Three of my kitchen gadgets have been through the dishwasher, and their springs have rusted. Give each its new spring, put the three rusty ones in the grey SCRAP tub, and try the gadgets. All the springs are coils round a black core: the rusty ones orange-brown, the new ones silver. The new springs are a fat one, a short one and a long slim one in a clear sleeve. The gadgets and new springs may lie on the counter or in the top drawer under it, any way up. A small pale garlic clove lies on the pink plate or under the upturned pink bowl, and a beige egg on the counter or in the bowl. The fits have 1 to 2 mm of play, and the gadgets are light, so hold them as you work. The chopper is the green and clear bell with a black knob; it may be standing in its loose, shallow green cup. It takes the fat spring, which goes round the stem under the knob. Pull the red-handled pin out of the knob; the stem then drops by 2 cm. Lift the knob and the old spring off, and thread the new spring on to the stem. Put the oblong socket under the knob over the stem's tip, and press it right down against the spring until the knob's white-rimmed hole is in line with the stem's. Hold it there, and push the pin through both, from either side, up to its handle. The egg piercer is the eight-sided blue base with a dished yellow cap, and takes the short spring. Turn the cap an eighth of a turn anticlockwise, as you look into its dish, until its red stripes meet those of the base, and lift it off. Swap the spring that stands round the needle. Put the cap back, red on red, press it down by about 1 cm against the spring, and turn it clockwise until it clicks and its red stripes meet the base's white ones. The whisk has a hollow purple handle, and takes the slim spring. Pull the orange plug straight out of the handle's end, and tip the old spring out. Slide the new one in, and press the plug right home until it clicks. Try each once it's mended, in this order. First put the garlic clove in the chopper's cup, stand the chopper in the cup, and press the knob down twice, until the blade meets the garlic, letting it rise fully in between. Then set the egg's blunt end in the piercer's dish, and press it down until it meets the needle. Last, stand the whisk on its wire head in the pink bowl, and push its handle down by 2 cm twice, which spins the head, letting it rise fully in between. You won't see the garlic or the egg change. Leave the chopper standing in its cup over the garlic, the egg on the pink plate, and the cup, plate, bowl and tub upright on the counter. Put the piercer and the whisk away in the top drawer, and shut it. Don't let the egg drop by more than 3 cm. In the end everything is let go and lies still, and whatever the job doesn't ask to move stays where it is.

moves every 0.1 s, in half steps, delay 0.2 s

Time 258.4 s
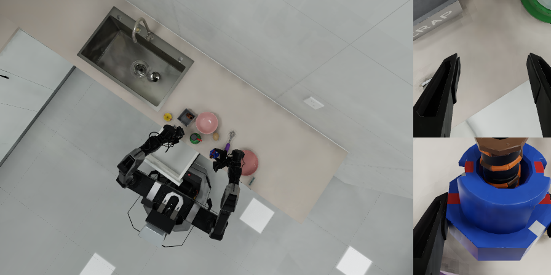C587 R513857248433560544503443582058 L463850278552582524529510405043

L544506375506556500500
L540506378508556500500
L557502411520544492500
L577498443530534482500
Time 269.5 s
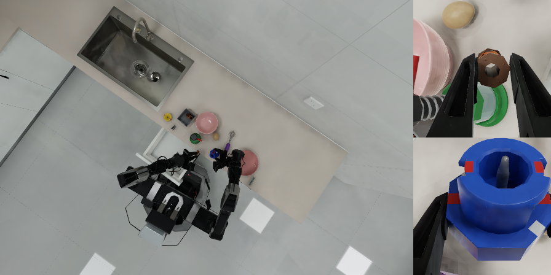C587 R513857248433560544503443582058 L485835248576559528485557419020

L417488583492468510490
L447512599492468510490
L473528612492468510490
L491544618490468510490
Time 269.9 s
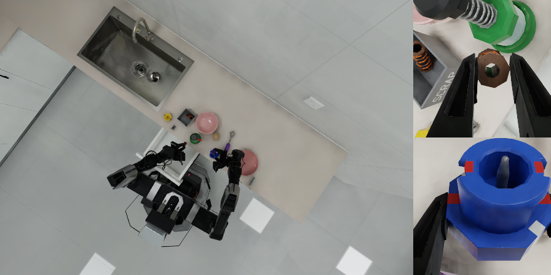C587 R513857248433560544503443582058 L468832262564566539499551414020

L493550620490468510490
L495548620492470510490
L495546620492470510490
L495540604492474508490
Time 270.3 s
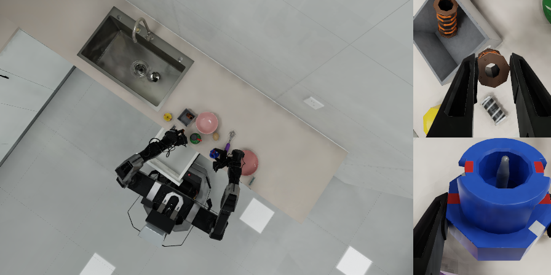C587 R513857248433560544503443582058 L466840284550573546514546412020

L495532588494478506490
L497522560496486504490
L500510540498492500490
L498502518
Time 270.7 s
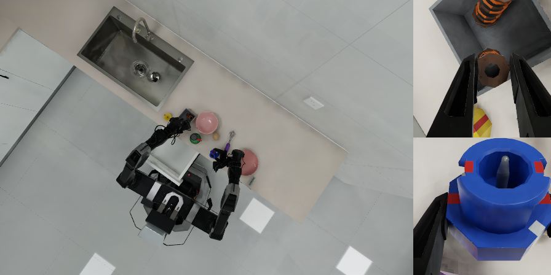C587 R513857248433560544503443582058 L465848302537579549526542413020

L498498508
L498498504
L498496504
L498496504
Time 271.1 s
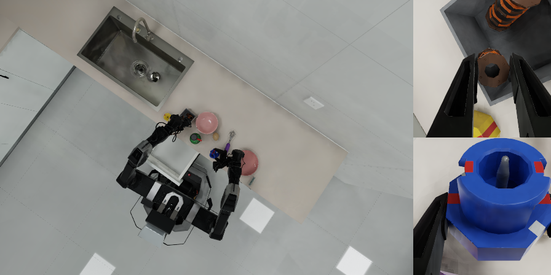C587 R513857248433560544503443582058 L465849306536579550528542413020

L498496504
L498498504
L498498502
L498496504
L498498504
L498498504
L498498502
L498496504
L498510504
L498522502
L496536502
L496544502
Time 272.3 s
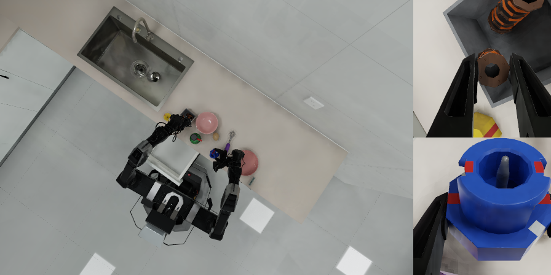C587 R513857248433560544503443582058 L465850306536578550528542414020

L496532502
L496518502
L498504504500500500514
L498498504502500500513
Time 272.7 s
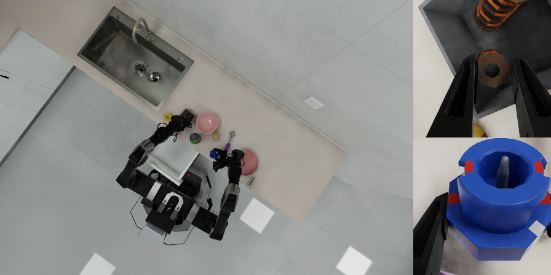C587 R513857248433560544503443582058 L465857306536579550528542413020

L498496504502498500510
L498496504
hold
hold
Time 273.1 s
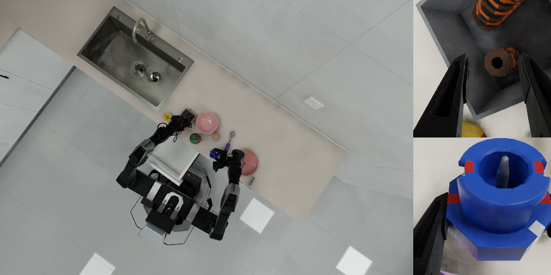C587 R513857248433560544503443582058 L465857306535579550528542414032

L498498504
L500498504
L500498502
hold
L498484502
L500470502
L496446500500498494511
L494430498500494488511
L480442492498482474506
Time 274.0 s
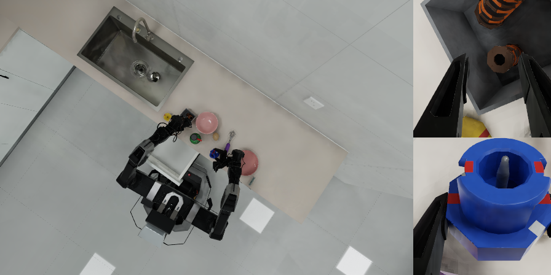C587 R513857248433560544503443582058 L464855306535580550528542414034

L468464486496472464500
L450498471492470462500
L444516461492470460500
L433542445490472462500
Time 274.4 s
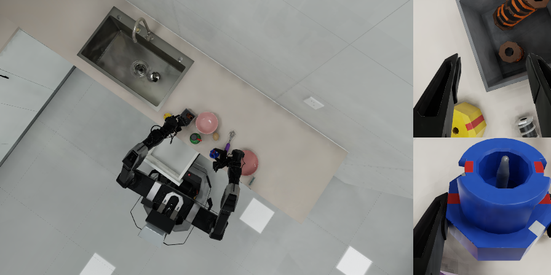C587 R513857248433560544503443582058 L461844304543572554549532419042

L427558433490476462500
L431560437492480470500
L439554445492484476500
L458536463494490484500
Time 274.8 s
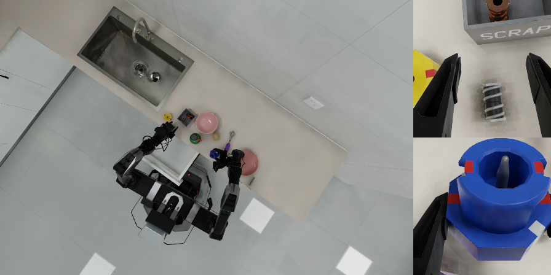C587 R513857248433560544503443582058 L450852294551562560570510429042

L472520478498494490500
L488508492500496494500
L496504498
hold
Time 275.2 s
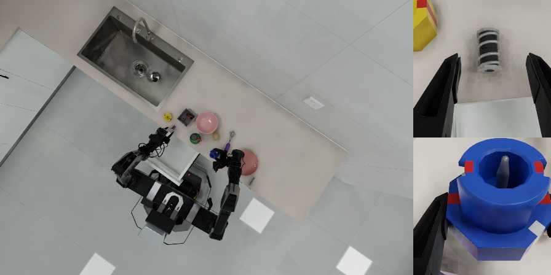C587 R513857248433560544503443582058 L443858287553558562576500434042

hold
L502506504
L504514506
L510532512498498502500
L514544516498496502500
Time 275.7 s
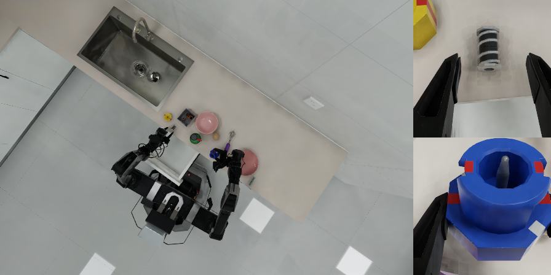C587 R513857248433560544503443582058 L443859288554557562576500435042

L514546518
L514542514
L512530512
L508522508
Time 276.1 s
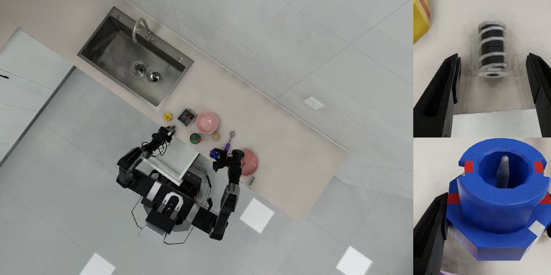C587 R513857248433560544503443582058 L445867290552558562577500436042

L506510506
L502506502
L500504500
L500502500
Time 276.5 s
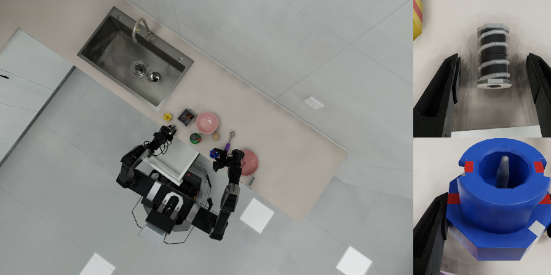C587 R513857248433560544503443582058 L446870292552558563577500436042

L500502498500500500460
L500502498500500500460
L500502500500500500473
L500500500500500500482
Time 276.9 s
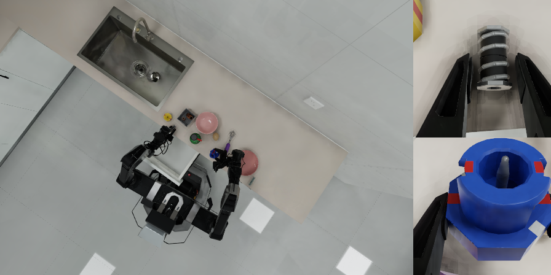C587 R513857248433560544503443582058 L446870292552558563577500436023

L500500500500500500482
L500502500498500502482
L500478500
L498454498
L500460500
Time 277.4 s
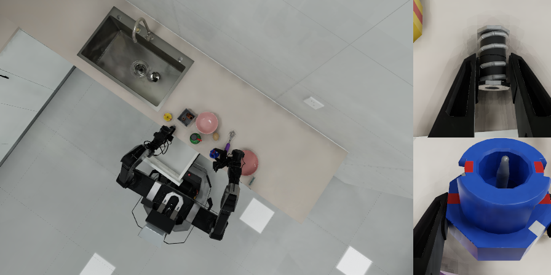C587 R513857248433560544503443582058 L446870292552558562577500436019

L504474504
hold
hold
hold
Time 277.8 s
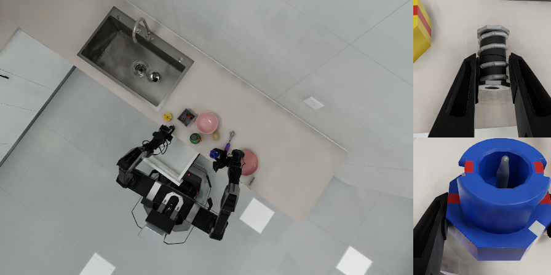C587 R513857248433560544503443582058 L446864292552558562577500436019

hold
L510496492496496492490
L518490484490492484490
L536480470482488470490
L546472461474484460490
L553464455471484458490
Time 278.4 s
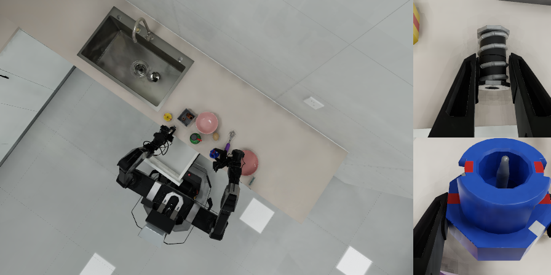C587 R513857248433560544503443582058 L449863290554558561580489441019

L551464451469484458490
L549464449467486458490
L547464449467486458490
L543464449464486460490
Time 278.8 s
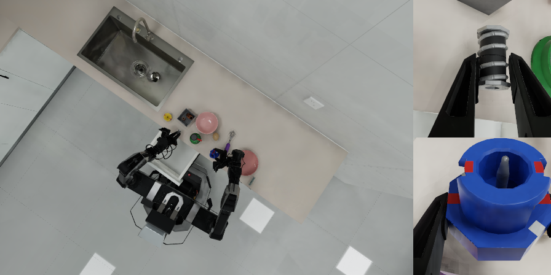C587 R513857248433560544503443582058 L458858281562554557578452460019

L543464447462486462490
L543464449460486462490
L545466449460488462490
L553474453458488463490
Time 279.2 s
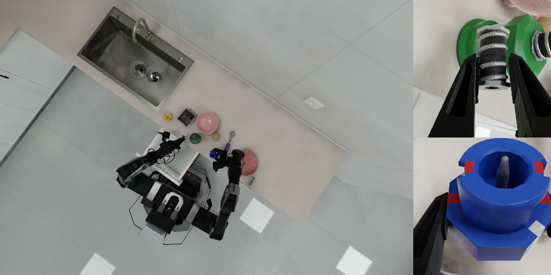C587 R513857248433560544503443582058 L466851271570550551563423488019

L561480457458490465490
L567482457456492467490
L569490455454492467490
L569488453454492469490
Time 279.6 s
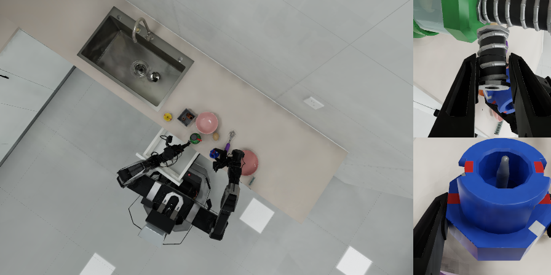C587 R513857248433560544503443582058 L476846263578545544539410521019

L569490451452492471490
L567486447452492471490
L565488443452494473490
L561490441450496475490
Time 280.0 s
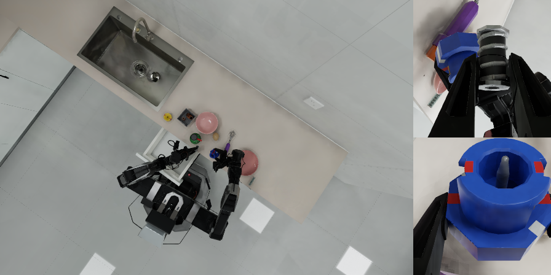C587 R513857248433560544503443582058 L489844254584540535516418555019

L559490441450496475490
L549498455462496482490
L540504468472498488490
L526506488486500494490
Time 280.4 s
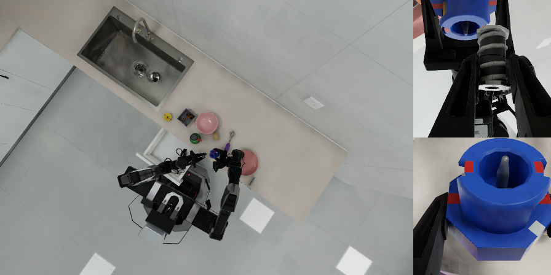C587 R513857248433560544503443582058 L501842243589536526499442581019

L514508500
L506504502
hold
hold
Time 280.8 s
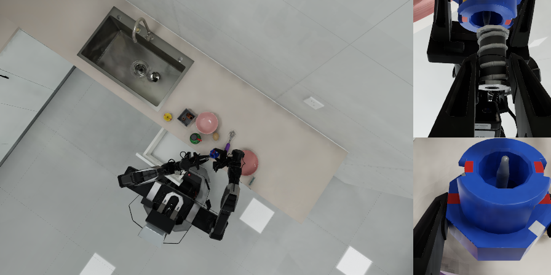C587 R513857248433560544503443582058 L505844240591535524497449586019

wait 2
L506498500
L512498498500502498490
L510500496
L510502496498502502490
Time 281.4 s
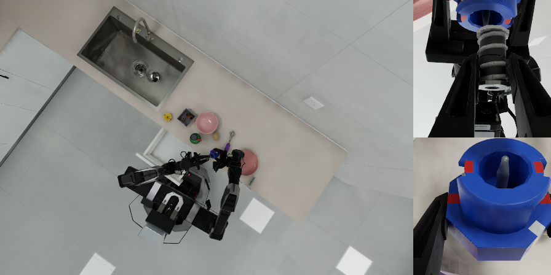C587 R513857248433560544503443582058 L506843241591534524497449586019

L512500494498504502490
L510498494
L504502496
L502504496
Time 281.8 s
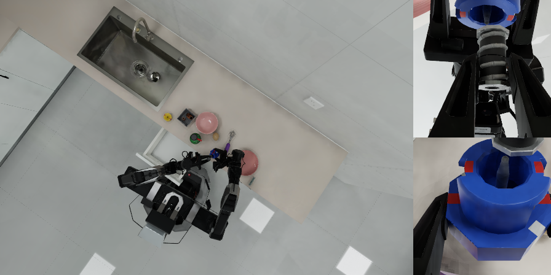C587 R513857248433560544503443582058 L508842240591534522498450586019

L500504498
L500502498
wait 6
L502502498
L502504498
L502506500502500500490
L502506502
L502506502
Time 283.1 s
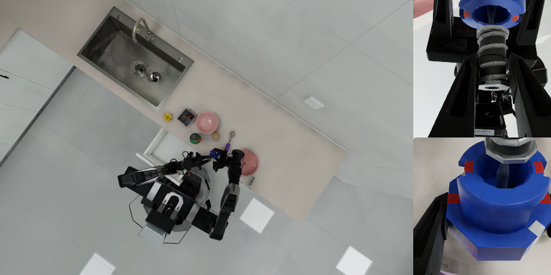C587 R513857248433560544503443582058 L509843240591535521499450587019

L504506502
L504504504
L504502504
L502502504
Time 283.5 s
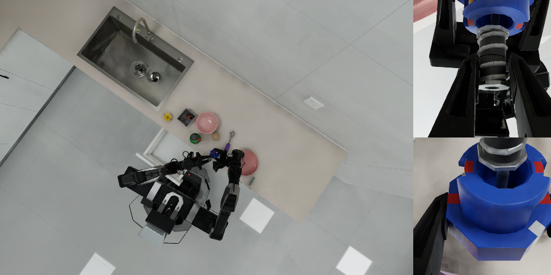C587 R513857248433560544503443582058 L509845240591535521499450586019

L502502504
L500500504
hold
hold
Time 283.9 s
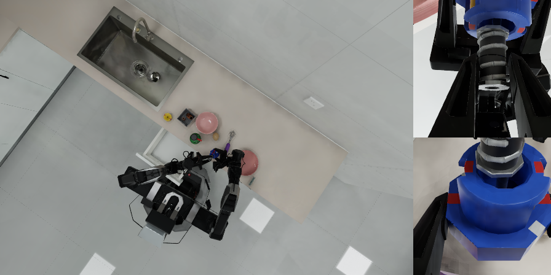C587 R513857248433560544503443582058 L510845240591535521499450586019

hold
L502500504502500500490
L502498506504498500490
L502500506
L502502506502498502490
L504506506
L506508508502496500490
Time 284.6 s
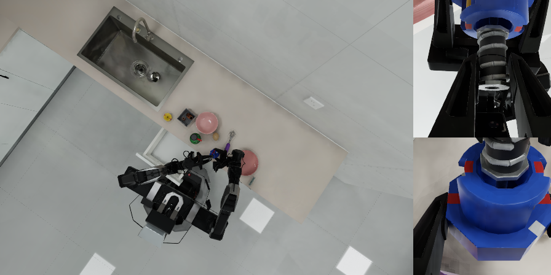C587 R513857248433560544503443582058 L510845240591534522499448586019

L506510508
L506510506
L504504504
hold
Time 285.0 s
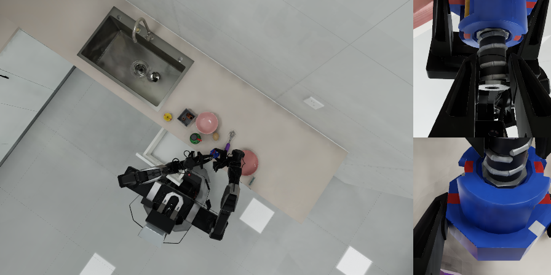C587 R514857248434561544503443582058 L511846241591535523498448585019

hold
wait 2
L500506506
L502510508
L502508508500498500517
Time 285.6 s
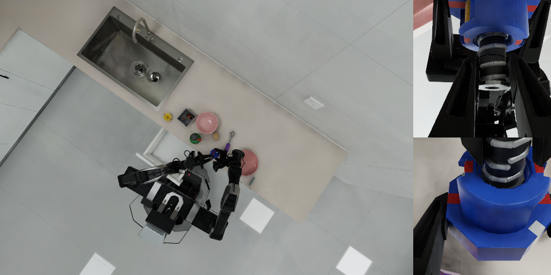C587 R514857248433560544503443582058 L512847242591535523498447585019

L500504504500498500517
L500500502500500500513
hold
hold
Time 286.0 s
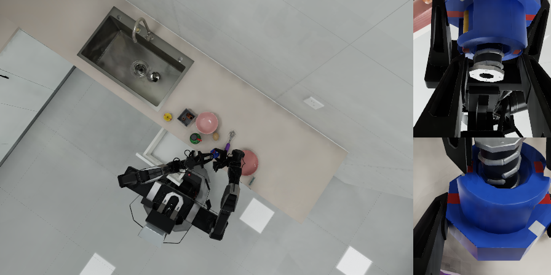C587 R513857248433560544503443582058 L512848242591534524497447585034

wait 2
L488496496
L478490492
L460476494506500504540
L448464495510502504540
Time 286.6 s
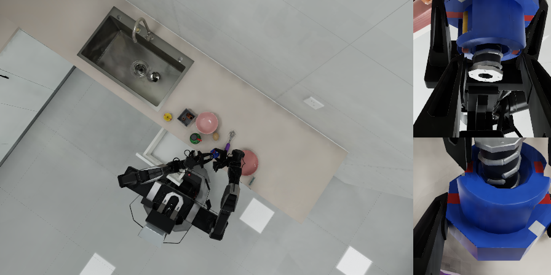C587 R513857248433560544503443582058 L511848242591535524497447585034

L438458527528502512526
L433464559544504523507
L429464577548504527500
L425464579550506529500
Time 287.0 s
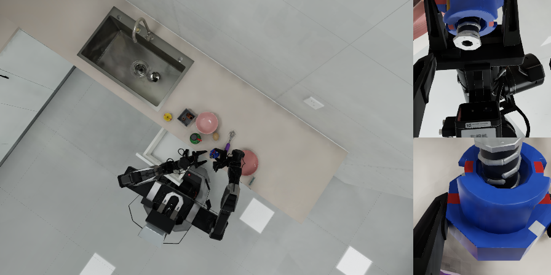C587 R513857248433560544503443582058 L501842245589537527504434575073

L421466573550508531500
L417468569548508533500
L413468561546508535500
L409468557544510535500
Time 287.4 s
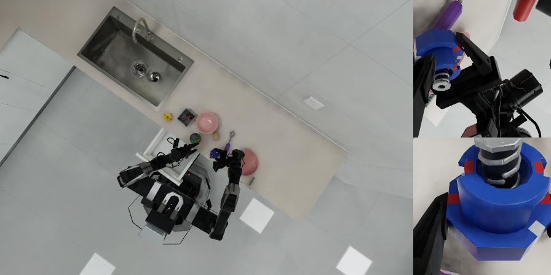C587 R513857248433560544503443582058 L486835260582544538526414544073

L407474553544512537500
L407480551542512539500
L421506555540514540500
L435526563540516540500
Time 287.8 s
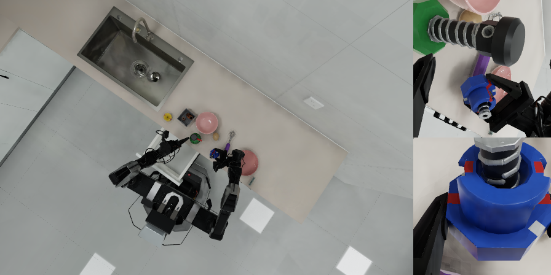C587 R513857248433560544503443582058 L469830271573550546552415510073

L441550569535516544500
L443560573533516546500
L441562571531518546500
L439562569529520546500
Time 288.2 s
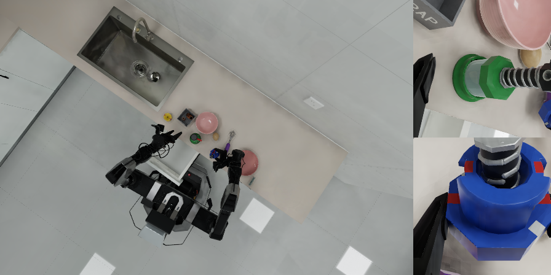C587 R513857248433560544503443582058 L456834284563556554575437478073

L433562567527520546500
L431562565525520546500
L435554553520518540500
L441548543516518534500
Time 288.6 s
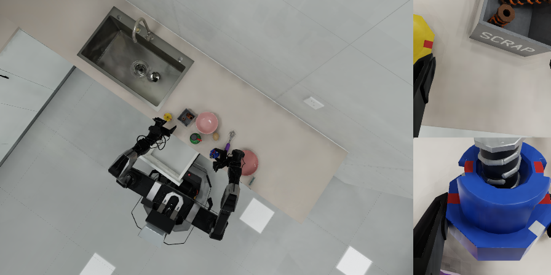C587 R513857248433560544503443582058 L444846298552563558584474453073

L460532528510512524500
L472522518504504514500
L488510506502502506500
L496504500
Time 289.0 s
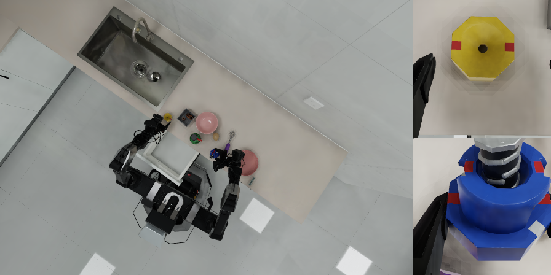C587 R513857248433560544503443582058 L435854305544567560581498442073

L500502498
hold
L502508502
L506516506
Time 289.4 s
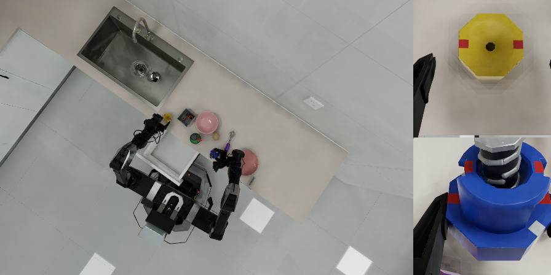C587 R513857248433560544503443582058 L434855306543567560581500442073

L510534512500502500500
L514546514
L514550514
L514546514
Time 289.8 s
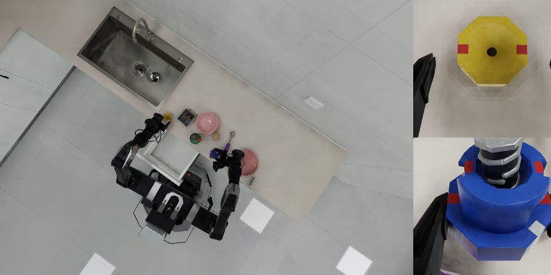C587 R513857248433560544503443582058 L435858308544567561581500441073

L508526508
L506514504
L506512504
L506508504
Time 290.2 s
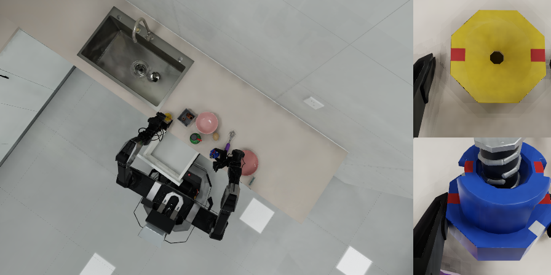C587 R513857248433560544503443582058 L436866310543568560581500441073

L504510500
L504500500
L504496500
L504496500500502500460
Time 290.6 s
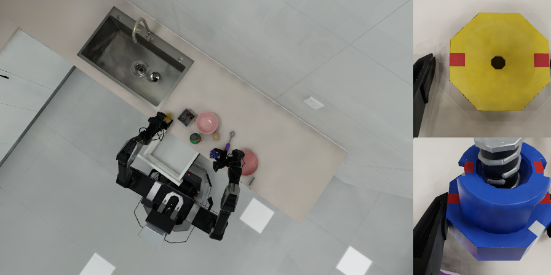C587 R513857248433560544503443582058 L437868311543567560581500441073

L502498498498502500460
L502498498498502500460
L502500498500500500460
L502500498500500500460
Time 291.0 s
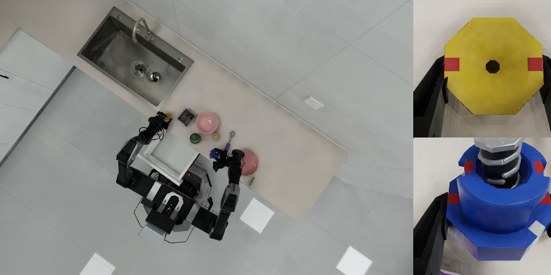C587 R513857248433560544503443582058 L437867311544567560581500441052

L502500496500500500460
L500476498
L502452498
L504456500
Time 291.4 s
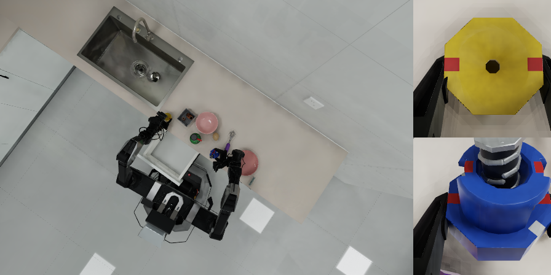C587 R513857248433560544503443582058 L437867311544568559580500441052

L504474502
L502496498
hold
hold
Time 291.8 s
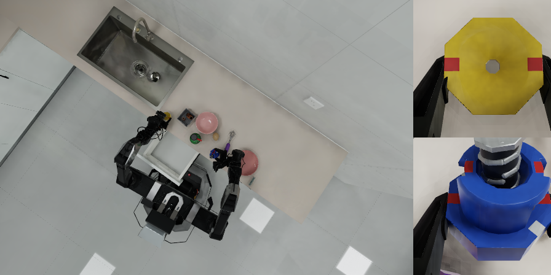C587 R513857248433560544503443582058 L437861311544567560581500441052

R502494502504496498490 L494488484
R504488504510492496490 L484476470
R506484508514492496490 L483450448504506498490
R508486508512492496490 L487432432508510498490
R506492504506496498490 L531436424516524498490
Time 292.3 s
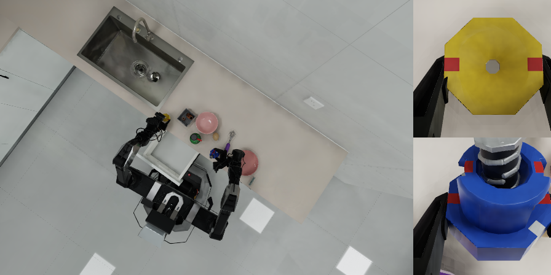C587 R513855249433559544497438579058 L434858306544568559580500440052

R504498504 L571448427526538500490
L597464421530544498490
L599468415530546498490
L595464407530546496490
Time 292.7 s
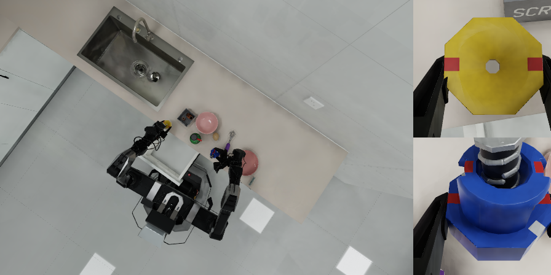C587 R514853250432559545495436577058 L442847294554559559568510428052

L589460405532546494490
L581460397532544492490
L575460393532542492490
L567458387532542490490
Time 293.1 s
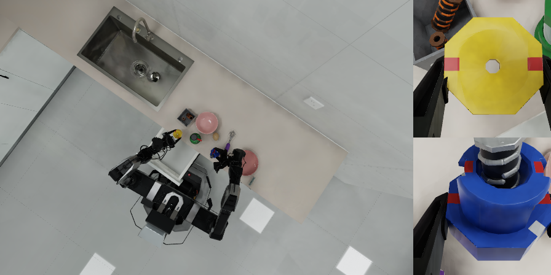C587 R514854250432559544495436577058 L460841277573546551543527414052

L559456383530542488490
L547458381530540488490
L542456377532540486490
L535460380530538484490
